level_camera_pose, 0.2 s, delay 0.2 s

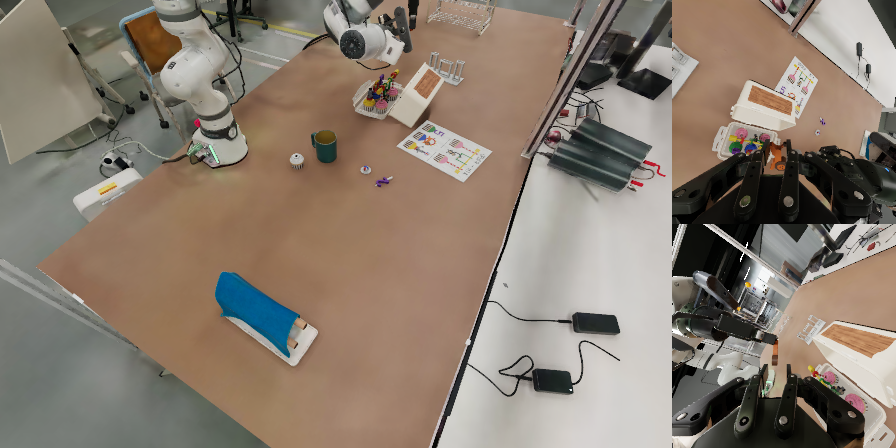R 186 545 1173, 45 34 83, 29 82 -50, 34. L 249 536 1237, 3 89 -45, -17 -44 -88, 29. Camera 858, -2 81 59, 100 3 0
R547636543545534583529582450034 L562634559503589455483456412029

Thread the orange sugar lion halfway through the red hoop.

R546636543545535582529581450034 L563634555504587451486452413028
